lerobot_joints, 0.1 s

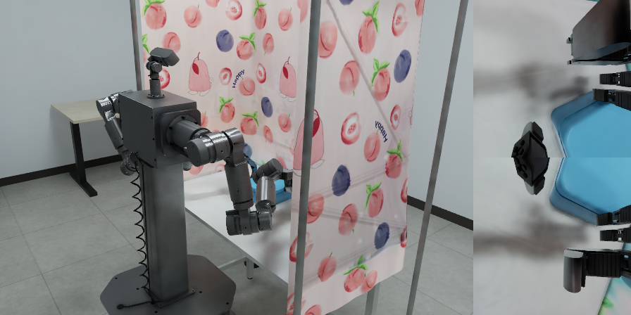R joints -85 79 -137 112 147 42 40, 484 -179 81, -9 14 -99, -98 16 11, 118, tips -61 -30 152, -95 -159 147, -77 -187 143, -6 -90 63. L joints 80 124 81 72 -21 -9 -118, 454 79 73, -16 -16 -97, 95 25 -20, 119, tips -62 50 146, -85 176 130, -70 214 122, -11 105 32. Camera -674 -1444 874, 55 76 -34, 81 -59 0
{"right_j1.pos": -85.0, "right_j2.pos": 79.1, "right_j3.pos": -137.1, "right_j4.pos": 112.0, "right_j5.pos": 147.4, "right_j6.pos": 42.2, "right_j7.pos": 39.7, "right_grip.pos": 95, "right_thumb_x.pos": -60.9, "right_thumb_y.pos": -30.0, "right_thumb_z.pos": 151.7, "right_index_x.pos": -95.3, "right_index_y.pos": -158.9, "right_index_z.pos": 147.3, "right_middle_x.pos": -76.7, "right_middle_y.pos": -187.4, "right_middle_z.pos": 142.8, "right_ring_x.pos": -5.7, "right_ring_y.pos": -89.8, "right_ring_z.pos": 63.0, "left_j1.pos": 79.6, "left_j2.pos": 124.2, "left_j3.pos": 81.4, "left_j4.pos": 71.6, "left_j5.pos": -21.2, "left_j6.pos": -8.6, "left_j7.pos": -117.8, "left_grip.pos": 92, "left_thumb_x.pos": -62.4, "left_thumb_y.pos": 49.7, "left_thumb_z.pos": 146.2, "left_index_x.pos": -85.1, "left_index_y.pos": 176.3, "left_index_z.pos": 129.7, "left_middle_x.pos": -70.3, "left_middle_y.pos": 213.6, "left_middle_z.pos": 121.9, "left_ring_x.pos": -11.1, "left_ring_y.pos": 104.8, "left_ring_z.pos": 32.2}

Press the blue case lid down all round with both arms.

{"right_j1.pos": -84.7, "right_j2.pos": 77.4, "right_j3.pos": -136.3, "right_j4.pos": 112.2, "right_j5.pos": 149.4, "right_j6.pos": 40.9, "right_j7.pos": 40.5, "right_grip.pos": 100, "right_thumb_x.pos": -60.8, "right_thumb_y.pos": -30.1, "right_thumb_z.pos": 151.7, "right_index_x.pos": -95.5, "right_index_y.pos": -159.2, "right_index_z.pos": 147.3, "right_middle_x.pos": -76.2, "right_middle_y.pos": -186.7, "right_middle_z.pos": 143.0, "right_ring_x.pos": -5.7, "right_ring_y.pos": -89.8, "right_ring_z.pos": 62.8, "left_j1.pos": 78.7, "left_j2.pos": 124.3, "left_j3.pos": 81.4, "left_j4.pos": 70.4, "left_j5.pos": -21.7, "left_j6.pos": -8.7, "left_j7.pos": -118.4, "left_grip.pos": 96, "left_thumb_x.pos": -62.1, "left_thumb_y.pos": 49.7, "left_thumb_z.pos": 146.1, "left_index_x.pos": -85.3, "left_index_y.pos": 176.5, "left_index_z.pos": 129.7, "left_middle_x.pos": -70.0, "left_middle_y.pos": 213.1, "left_middle_z.pos": 122.1, "left_ring_x.pos": -11.1, "left_ring_y.pos": 104.8, "left_ring_z.pos": 32.2}
